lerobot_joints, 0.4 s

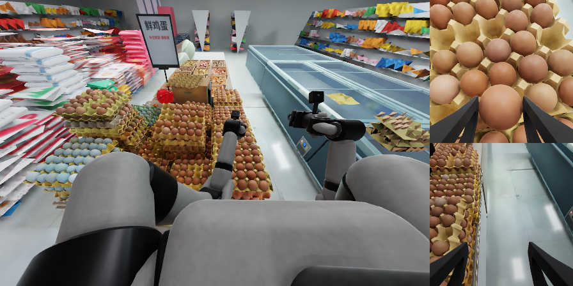R joints 7 21 27 -145 36 71 6, 546 -319 421, 91 -7 -41, -8 -100 0, 59. L joints 5 -24 -24 -104 -20 68 5, 608 -44 267, 70 -15 -70, -22 -98 -1, 43. Torso joints 700. Base. Camera 62 62 738, 70 0 -72, 1 -100 1
{"right_j1.pos": 7.0, "right_j2.pos": 20.5, "right_j3.pos": 27.3, "right_j4.pos": -145.1, "right_j5.pos": 36.1, "right_j6.pos": 71.0, "right_j7.pos": 6.1, "right_grip.pos": 66, "left_j1.pos": 5.0, "left_j2.pos": -23.5, "left_j3.pos": -23.8, "left_j4.pos": -103.6, "left_j5.pos": -19.9, "left_j6.pos": 68.3, "left_j7.pos": 4.7, "left_grip.pos": 48, "t1.pos": 700.0, "forward.pos": 0.0, "left.pos": 0.0, "turn_left.pos": 0.0}

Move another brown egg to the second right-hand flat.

{"right_j1.pos": 7.0, "right_j2.pos": 20.5, "right_j3.pos": 27.3, "right_j4.pos": -145.1, "right_j5.pos": 36.1, "right_j6.pos": 71.0, "right_j7.pos": 6.1, "right_grip.pos": 66, "left_j1.pos": 6.7, "left_j2.pos": -26.3, "left_j3.pos": -24.1, "left_j4.pos": -101.4, "left_j5.pos": -23.6, "left_j6.pos": 67.1, "left_j7.pos": 4.2, "left_grip.pos": 42, "t1.pos": 700.0, "forward.pos": 0.0, "left.pos": 0.0, "turn_left.pos": 0.0}
